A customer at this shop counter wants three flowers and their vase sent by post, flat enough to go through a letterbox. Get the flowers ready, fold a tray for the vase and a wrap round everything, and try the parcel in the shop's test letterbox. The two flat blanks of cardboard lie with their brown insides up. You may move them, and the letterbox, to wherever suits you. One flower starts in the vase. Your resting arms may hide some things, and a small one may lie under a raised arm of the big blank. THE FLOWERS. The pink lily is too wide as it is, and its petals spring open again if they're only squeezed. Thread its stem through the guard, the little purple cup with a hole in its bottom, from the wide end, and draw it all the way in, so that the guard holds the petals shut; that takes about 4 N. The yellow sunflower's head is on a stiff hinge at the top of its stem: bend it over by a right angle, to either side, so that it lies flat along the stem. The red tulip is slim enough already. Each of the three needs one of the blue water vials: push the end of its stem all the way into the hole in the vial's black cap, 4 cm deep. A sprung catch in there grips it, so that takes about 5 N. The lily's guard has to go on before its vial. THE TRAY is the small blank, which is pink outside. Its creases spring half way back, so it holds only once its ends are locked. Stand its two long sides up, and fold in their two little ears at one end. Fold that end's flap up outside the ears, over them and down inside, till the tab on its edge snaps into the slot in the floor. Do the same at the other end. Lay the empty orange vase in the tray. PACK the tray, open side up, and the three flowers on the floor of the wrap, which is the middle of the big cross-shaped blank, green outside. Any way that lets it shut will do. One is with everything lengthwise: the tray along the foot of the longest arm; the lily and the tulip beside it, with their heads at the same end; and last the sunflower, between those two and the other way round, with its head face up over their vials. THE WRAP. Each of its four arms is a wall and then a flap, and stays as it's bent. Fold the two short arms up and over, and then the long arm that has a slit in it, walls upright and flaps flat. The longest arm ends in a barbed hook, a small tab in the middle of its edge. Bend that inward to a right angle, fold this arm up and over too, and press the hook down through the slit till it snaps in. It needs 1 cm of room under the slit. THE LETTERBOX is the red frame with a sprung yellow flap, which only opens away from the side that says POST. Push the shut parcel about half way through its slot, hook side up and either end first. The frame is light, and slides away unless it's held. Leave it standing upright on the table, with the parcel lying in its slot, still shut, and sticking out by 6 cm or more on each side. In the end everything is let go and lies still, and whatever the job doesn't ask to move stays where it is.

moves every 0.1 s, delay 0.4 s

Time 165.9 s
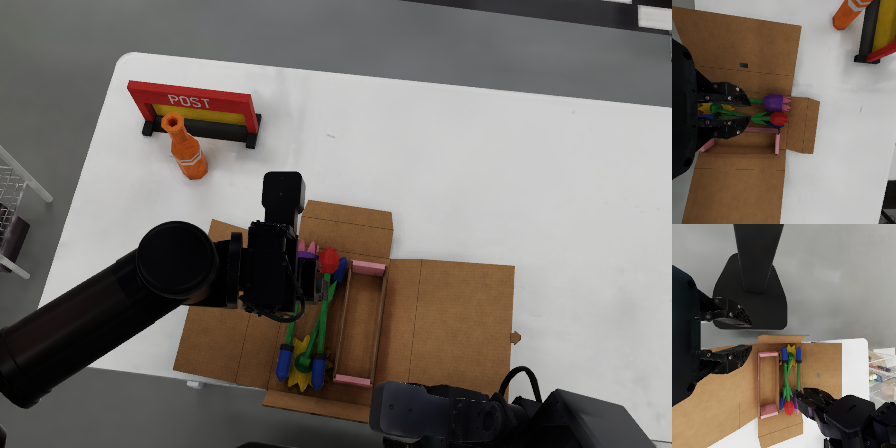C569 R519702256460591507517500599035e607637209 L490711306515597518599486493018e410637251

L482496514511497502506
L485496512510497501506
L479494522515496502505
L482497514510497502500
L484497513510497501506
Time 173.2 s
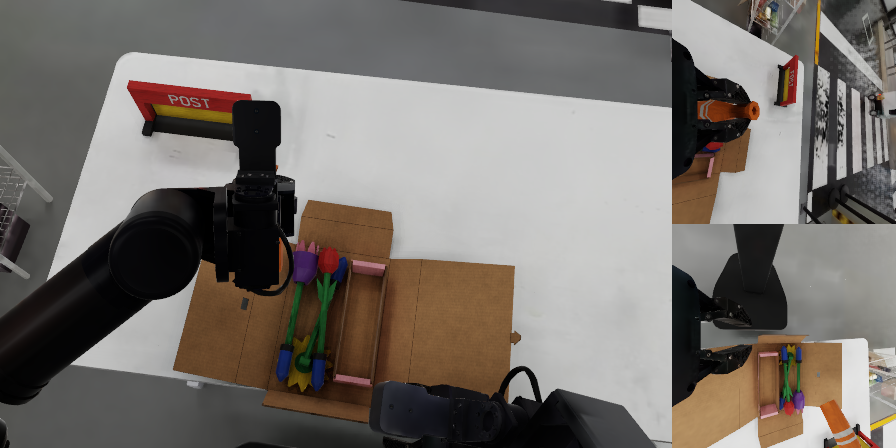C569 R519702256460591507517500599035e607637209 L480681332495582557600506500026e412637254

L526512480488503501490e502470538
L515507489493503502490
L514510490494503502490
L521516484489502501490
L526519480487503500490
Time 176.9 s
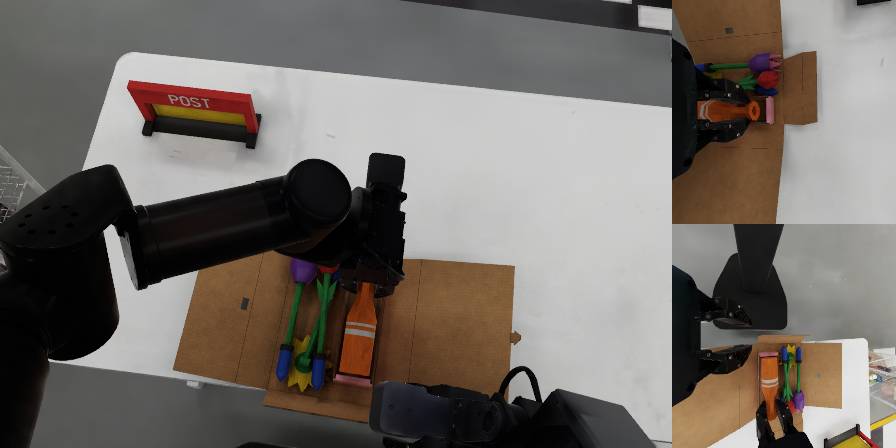C569 R519702256460591507517500599035e607637208 L513718307500600496599500483026e442622280

L500500499499500500508
R501499501
hold
hold
hold
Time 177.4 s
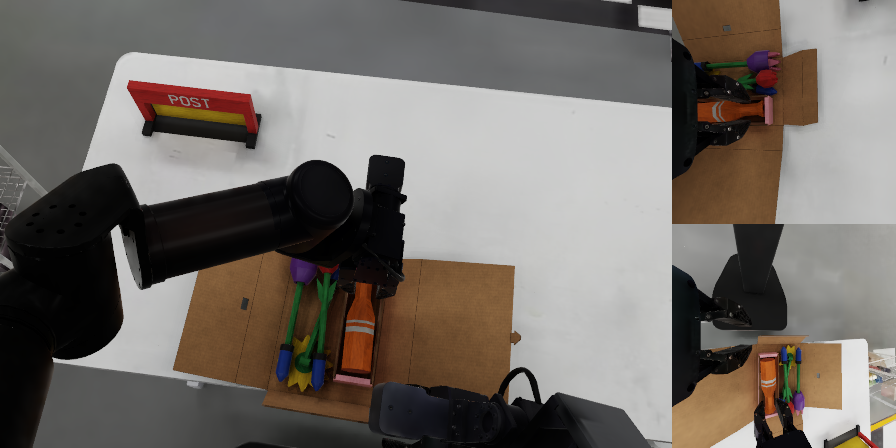C569 R519702255460591506517500599035e607638207 L513720307499600496599500483033e443622281

hold
hold
hold
hold
L499486500
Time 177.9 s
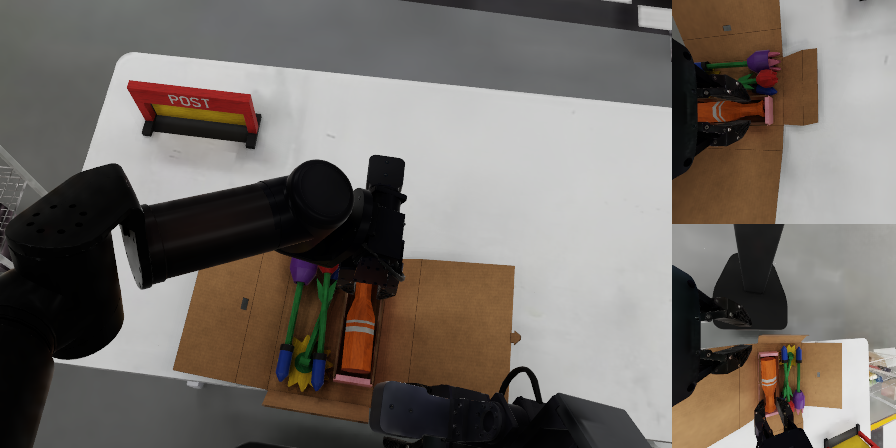C569 R519702256460591507517500599035e607638207 L513720307499600496599500483034e443622281

L499471500
L503462502
L503477501
L500494507502508496500
L495503512503516495500
L492503517503518496500
L493503517503518495500
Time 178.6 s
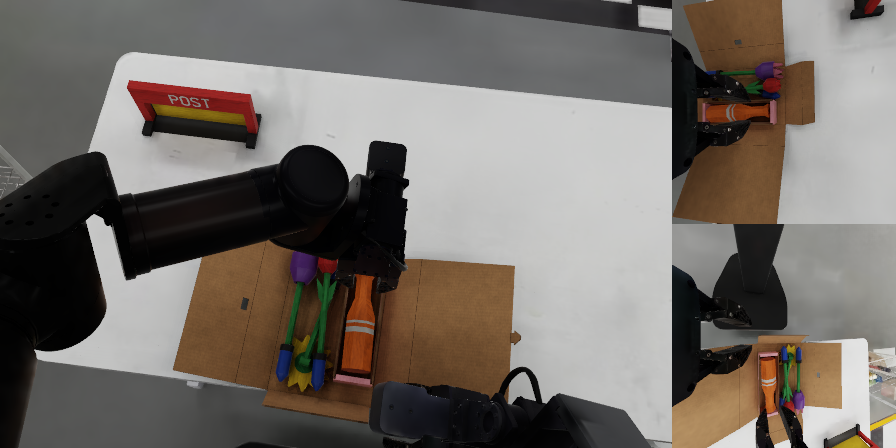C569 R519702256460591507517500599035e607638207 L513709307499600496599500484034e440619282

L493503516503518495500
Re497503495 L492502516502518496500
Re496503494 L493502516503518496506
R500502499 L494502516503518495506
L494503514502518495507
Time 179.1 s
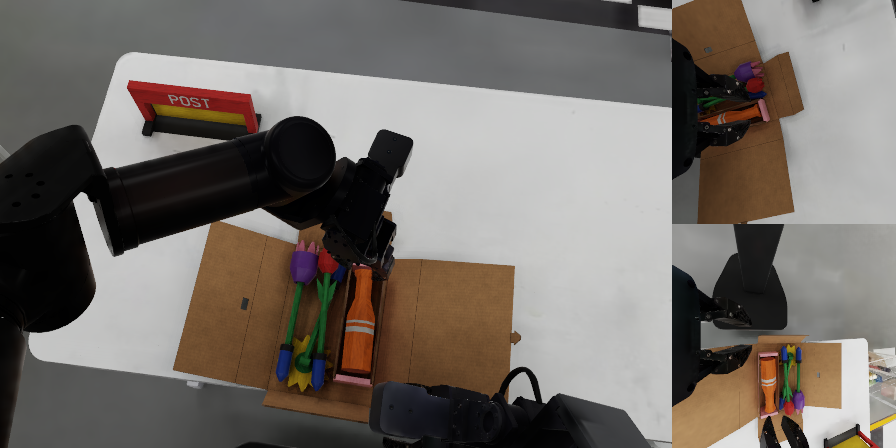C569 R519702256460591507517500599035e607638207 L512710313509600500589492456034e439614285

L492503516503518495500
L493502515503519495505
L493503514503518496500
L494503514503518495500
L492504514502519495500
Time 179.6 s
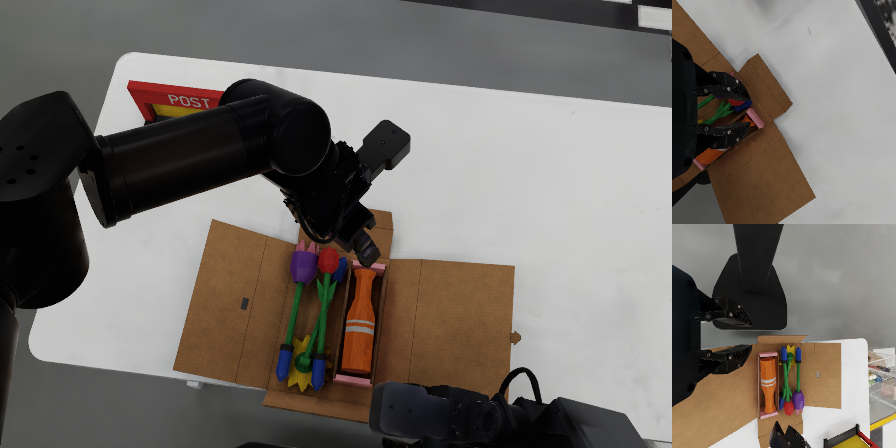C569 R519702256460591507517500599035e606638206 L509711321519598500568487428041e439608288

R487507503 L491504513502518496505
R474514505e473518506 L492504514503516496505
R478512503e477515503 L494503509502510498500e496502499
R478514501 L493503509502511498500
R473517504 L497503509501515495500
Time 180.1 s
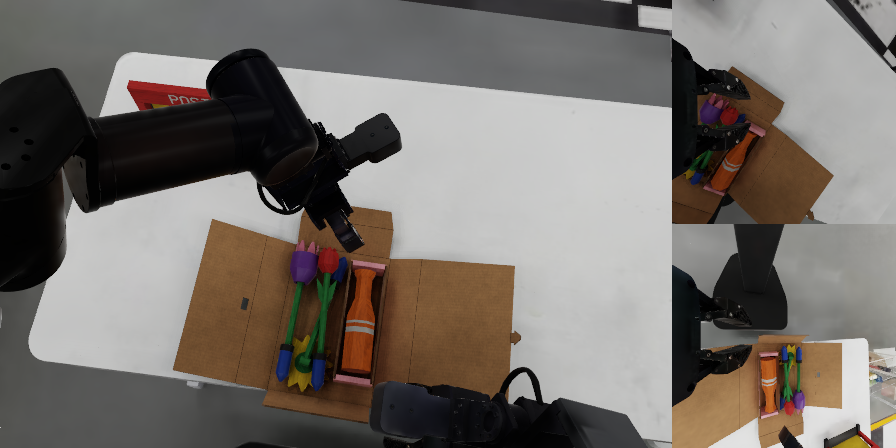C569 R518702256460591507517500599035e605639206 L506712329529596496538485409045e438603290

R478512503 L493504508501510497500
R481512504 L493504509502509498500
R479513505 L496503508502512497500
R478512504 L495504508501511497500
R488507503e485506498 L496505504500506499500
